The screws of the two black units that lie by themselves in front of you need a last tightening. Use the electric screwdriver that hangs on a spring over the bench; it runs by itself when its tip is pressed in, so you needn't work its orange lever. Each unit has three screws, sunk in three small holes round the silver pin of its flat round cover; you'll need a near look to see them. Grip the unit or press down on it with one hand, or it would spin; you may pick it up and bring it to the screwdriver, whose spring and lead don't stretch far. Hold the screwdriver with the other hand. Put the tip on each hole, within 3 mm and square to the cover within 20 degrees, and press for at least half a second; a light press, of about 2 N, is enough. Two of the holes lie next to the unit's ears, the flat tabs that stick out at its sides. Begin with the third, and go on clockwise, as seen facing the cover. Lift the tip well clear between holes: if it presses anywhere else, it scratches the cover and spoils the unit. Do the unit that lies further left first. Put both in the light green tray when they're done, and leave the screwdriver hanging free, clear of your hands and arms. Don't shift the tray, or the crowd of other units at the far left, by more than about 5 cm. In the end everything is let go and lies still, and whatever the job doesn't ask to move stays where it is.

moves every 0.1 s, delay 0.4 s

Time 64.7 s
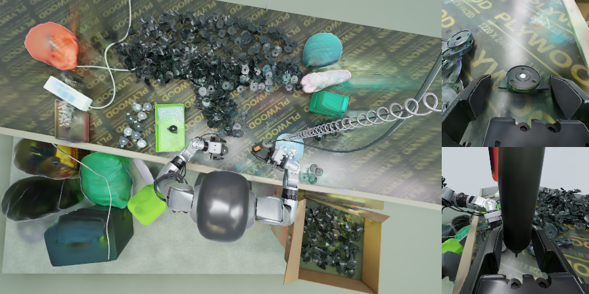C587 R534672260412504547547509588035e565664191 L506712257581557486483499401074e442671227

L501499501501501499460
R488503506 L501488501
R477505512 L501478501
R467507516 L507468508499491493490
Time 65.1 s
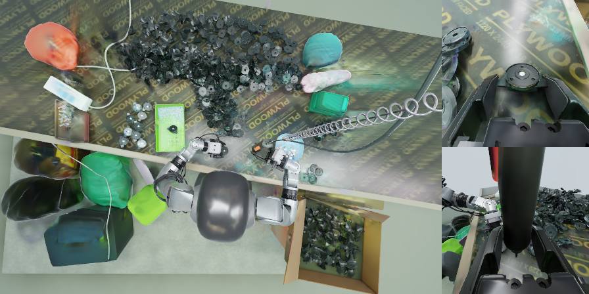C587 R534672260412504547547509588035e565664192 L505712256580557485483498401060e441671227

R464508516 L512465515497483486490
R463509516501499500490 L515470522496476481490
R463509517 L516474526496473478490
R466509515 L513482523497477482490
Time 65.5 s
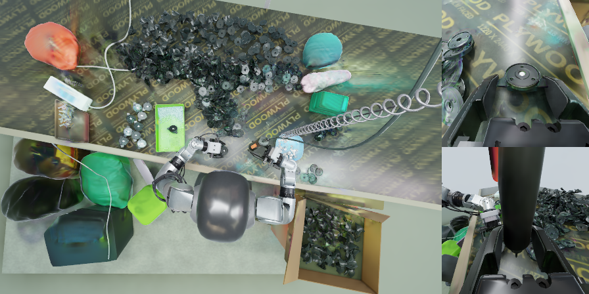C587 R529673263412504547547509588035e564666194 L505709257581557485483498401060e441671226

R470509513 L509486519498482486490
R481507507 L504492512499490492490
R490503503 L503494505500495495490
R496501500 L501497502
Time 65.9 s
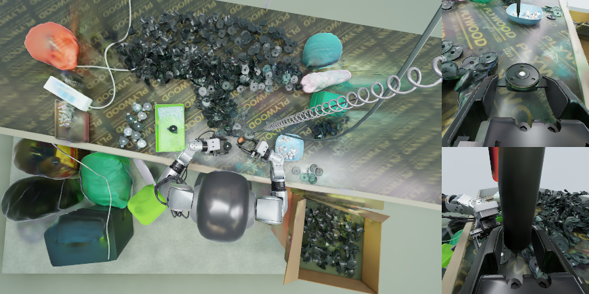C587 R517675269412503547547508588035e560670199 L510700263592539506509493401060e442673221

R496500500 L502497501
R496499500 L502497501
R496499500 L502497500
R497499500 L501497500
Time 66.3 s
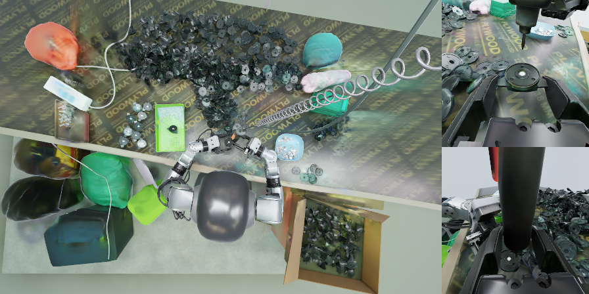C587 R512677271412504547547508588035e557672202 L511698267593532517521491403060e444675219

R498499500 L501498500
hold
hold
hold
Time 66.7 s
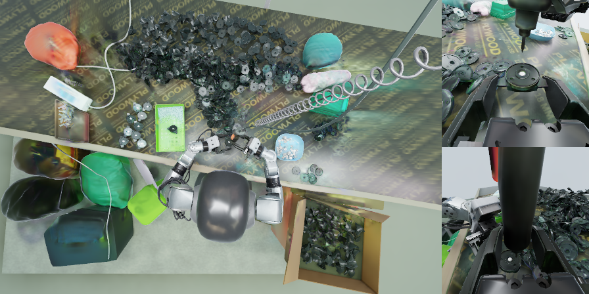C587 R511677271412504547547508588035e557672202 L511698267593531518521491403060e445675218

hold
R501500499
R502501499
R503502499499500501490 L500498500
R504503498 L501496501502501499490
R504503499 L501495501503501498490
R503503499 L501495501503500498490
R502502500 L501496501503500499490
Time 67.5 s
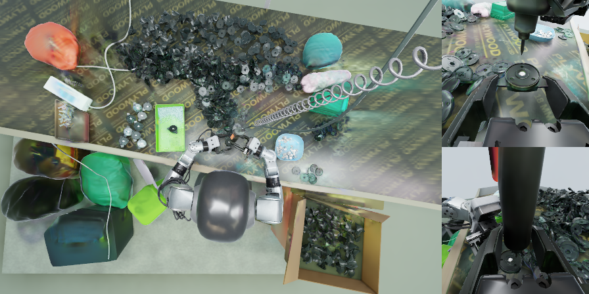C587 R511677271411504546546508588035e557672203 L511697267594530518521491403060e445675218

R502502500 L501497501
R502502499 L500498501
R502501499
hold
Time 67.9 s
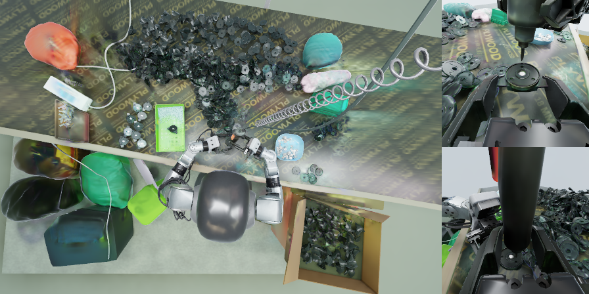C587 R511678271411504546546508588035e557672202 L512695267594527518521493402060e445675218

hold
hold
hold
hold
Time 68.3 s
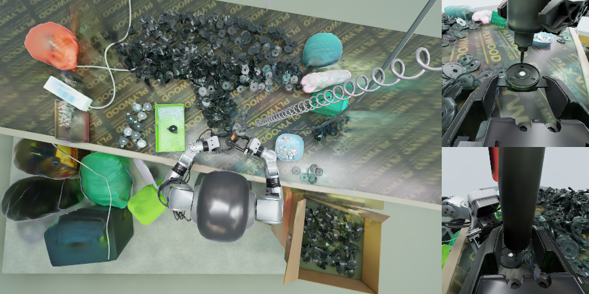C587 R512678271411504546546509588035e557672202 L512695267595527518520494402060e445675218

hold
L501497501502501499490
L502494501504501497490
L502493501504501497490
L501494500503500497490
L501495500502500498490
L501495500
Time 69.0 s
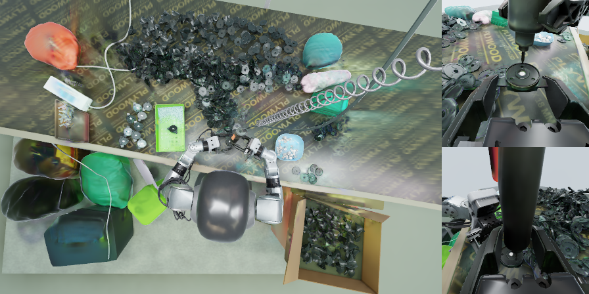C587 R512678271412503547547510588035e557672202 L512694267595526518520495402060e445675218

L502496500
L502496500
L502496500
L502496500
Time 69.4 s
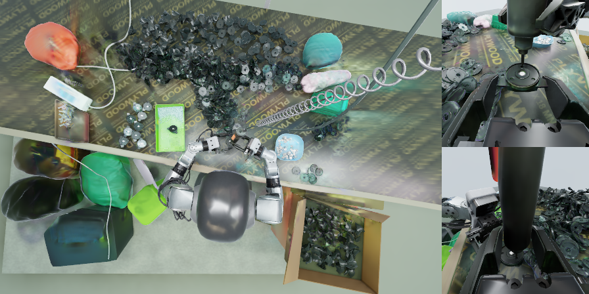C587 R512678271411503546546510588035e557672202 L512693267595525519520497402060e445675218

L501496500
L501496500
L501497500
L501497500
L501498500
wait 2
L499504499497500501490
L498510499494499504490
R497501497 L497514498492499505490
R493501495 L496517498491499506490
R487499490 L496515498493499506490
R482497487 L496513499495499505490
R487496490 L496509499498499503490
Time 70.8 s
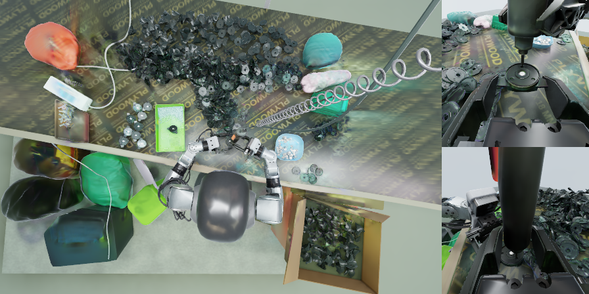C587 R512678271412503546547509588035e557672202 L512693267595525518520496402060e445675218

R492495496 L497505500
R496495499 L498502501501500501490
R497496499 L499500501503500500490
R497496499
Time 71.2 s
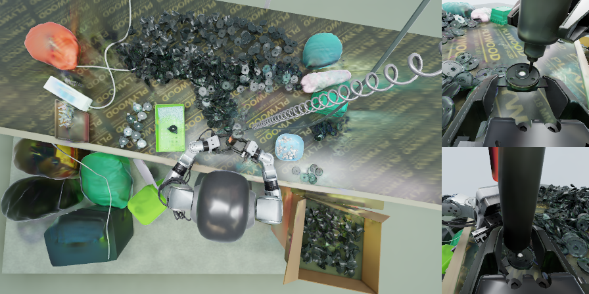C587 R508679268412505547547511588035e556672199 L512695267595528517520492402060e445675218

R498497499 L498502501
R498498499 L498503501
R499499499 L498504500
L498504501
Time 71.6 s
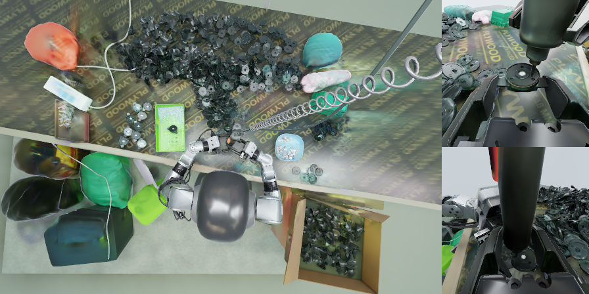C587 R507678267412504547547509588035e555672198 L512694267595526518520494402060e445675218

L498504501
L499504500
L499504501
L499504500
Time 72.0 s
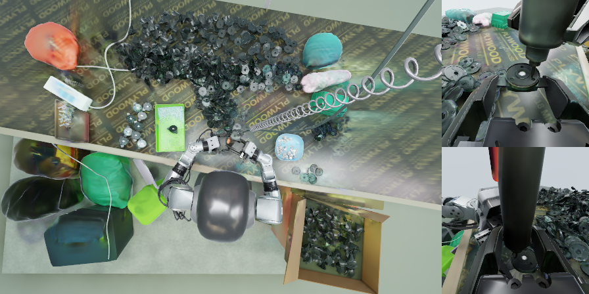C587 R507678267412504547547509588035e555672198 L512694267595525518520495402060e445675218

L499503500
L499503500
L499503500
hold
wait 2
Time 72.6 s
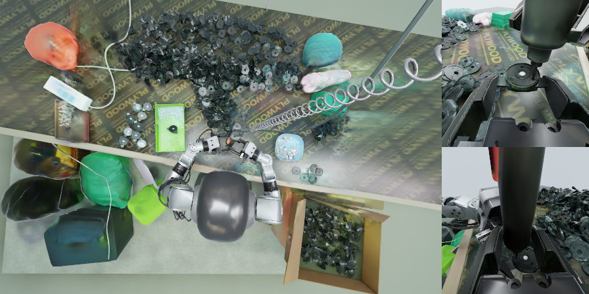C587 R507678267411504546546509588035e555672198 L512694267595526518520495402060e445675218

hold
L500498500501501500490
L501495500502501499490
L501494500503501498490
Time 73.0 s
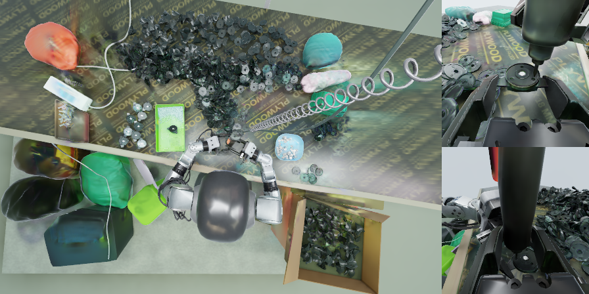C587 R507678267411504546546509588035e555672198 L512695267595526518520495402060e445675218

L502492500504501497490
L501494500503500498490
L501495500
L501495500
L501495500
L501496500
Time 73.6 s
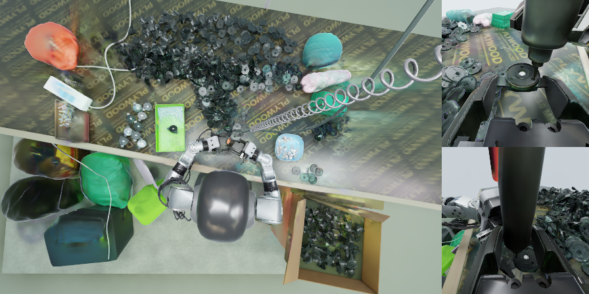C587 R507678267411503546546509588035e555672198 L512694267595525519520497402060e445675218

L501496500
L501496500
L501496500
L501496500
L502497500
L502497500
L501498500
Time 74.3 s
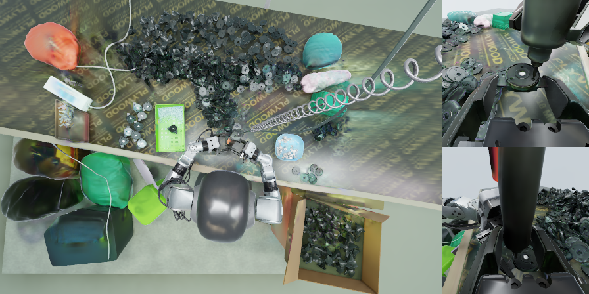C587 R507677267411503546546509588035e555672198 L512694267595525519520497402060e445675218

L501498500
L500504499497500501490
L498510498494500503490
R499501505 L497514498492499505490
R498501509 L496516497491499506490
R497501516 L496514498493499505490
R496500519 L496512498495499504490
R496499514 L496509499497499503490
R498499506 L497508499498500503490
R498498501 L498505500500500502490
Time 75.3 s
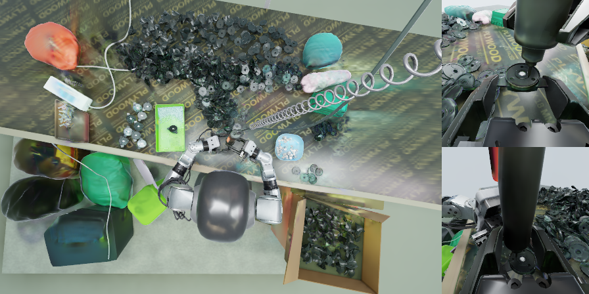C587 R507679269412504546547510588035e555673200 L512695267595527518521493402060e445675218

R498497500 L498502500502500501490
R498497500 L498503500
R498497500 L498503500
R499498500 L498504500
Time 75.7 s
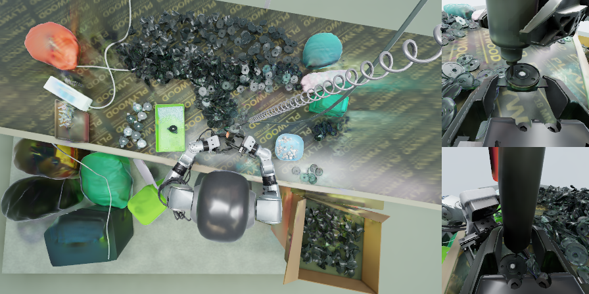C587 R506679273412505547547510588035e554673204 L512695267595527518521492402060e445675218

L498505500
L498505500
L498505500
L498505500
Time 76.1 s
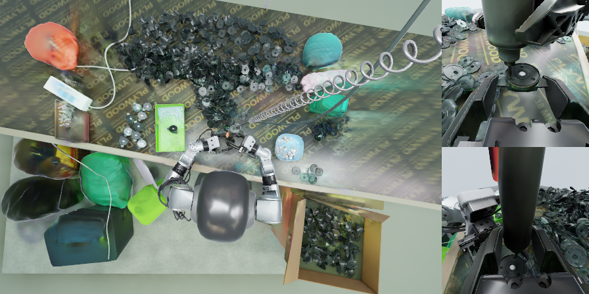C587 R506679273412504547547509588035e554673205 L512694267595526518520495402060e445675218

L498505500
L498504500
L498504500
L499503500
L499503500
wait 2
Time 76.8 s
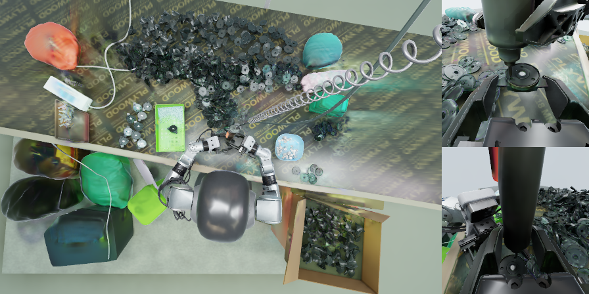C587 R506679273412504546547510588035e554673205 L512694267595526518520495402060e445675218

hold
hold
R500499500 L500499500
R500499499 L500498500501500499490
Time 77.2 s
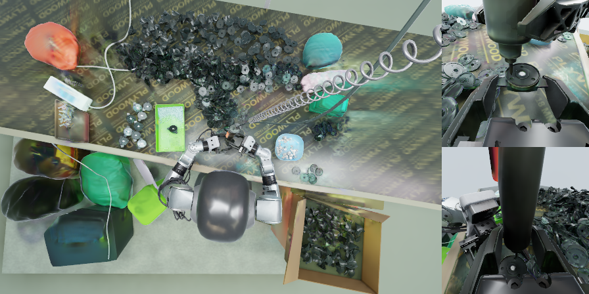C587 R506679273411504546547510588035e554673205 L512695267594527518521494402060e445675218

L501495501502500498490
L502493501503501497490
L502493501503501497490
L502493501503500497490
L501494501503500498490
L501495501
L501496501
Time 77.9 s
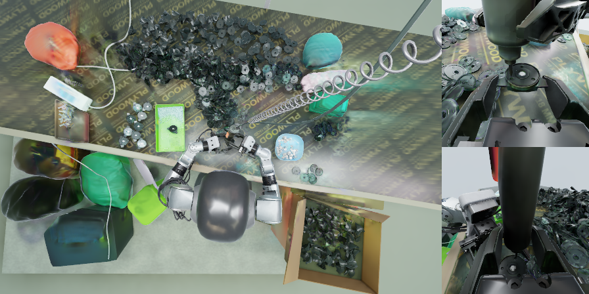C587 R506678273411504546546510588035e554673205 L512694267595526518520496402060e445675218

L501496501
L501496501
L501496501
L501496501
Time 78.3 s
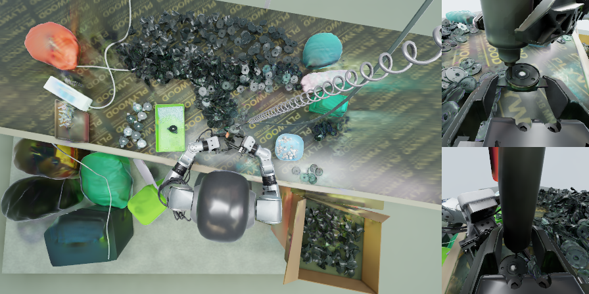C587 R506678273411503546546509588035e554673205 L512694267595525518519497402060e445675218

L501497501
R500502500 L501497500
R500502500 L501498500
R500502500 L501498500
R500502500 L501498500
R500502500 L501498500
R500502500 L501498500
R500502500 L501498500
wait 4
R500500500 L498508499495499503490
L495518497489498506490
R501496500 L496517498490498506490
R501491500 L496514498493499505490
R509491493502500499490 L488511499495496506490
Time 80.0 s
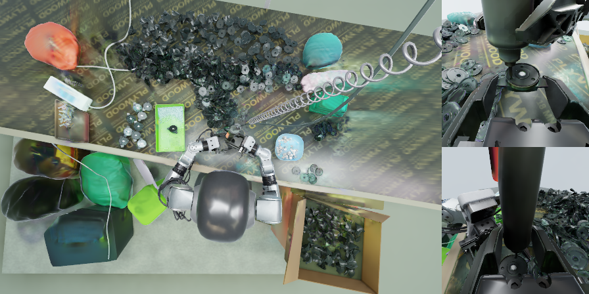C587 R506678273411503546546509588035e554673205 L512693267595525519520498402060e445675218

R518493487504500498490 L480509500496493507490
R525494481505500497490 L462506503495486510490
R528495478506500496490 L450503506496480512490
R529494477506500496490 L438500507496475514490
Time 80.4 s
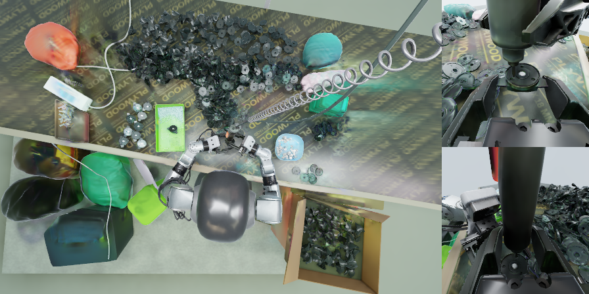C587 R506679272412506546547511588035e555673204 L512695267594528518521493402060e444675218

R529493478507499496490 L432499509495473515490
R527496479507499497490 L428499509494472515490
R526501480507500497490 L426501507492472514490
R517506487506500498490 L425504505490472513490
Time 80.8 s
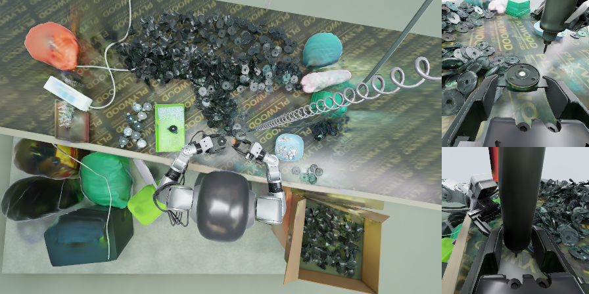C587 R515681265412511547548509587035e559670196 L500694268587537533538493408060e439671211

R509510493504500499490 L423506503488472512490e497489483
R503505498504500499490 L422507501487471511490e498491488
L421508498486471510490
R500497500 L427510496485473509490
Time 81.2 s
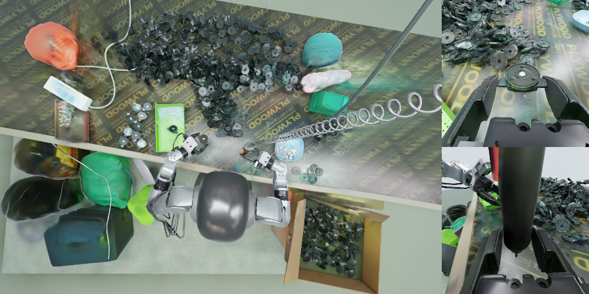C587 R524683257413514547547504588035e561666189 L477692271566549556566497425060e434664201

R500496500 L430512495486475508490
R500496500 L447520495488481506490
R500497500 L462527495491486505490
R500497500 L476533495493492504490
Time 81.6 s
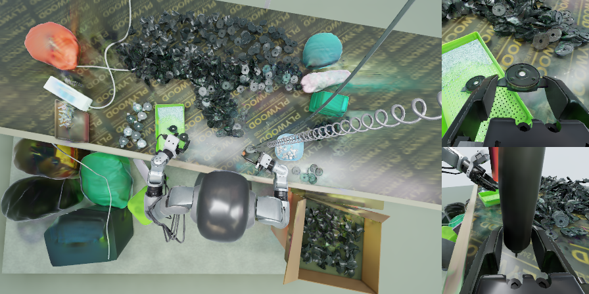C587 R526686256413514547548502588035e560666188 L453692273541561567586498449060e433661197

R500498500 L484536495494495503490
L488535494495497503490
L490533493495498503490
L490523493495498503490
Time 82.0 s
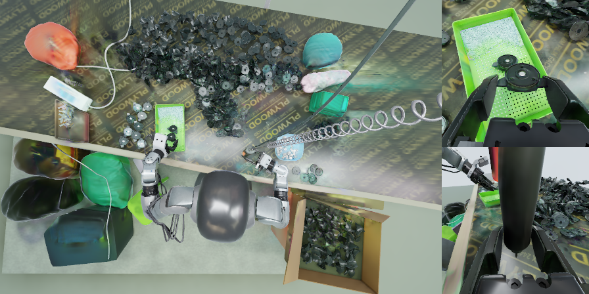C587 R526685256413513547547501588035e560666188 L440696273526568568594498466060e433661198

L490516493495498502490
L490510492495498502490
L491509492495498502490
L491509492495498502490
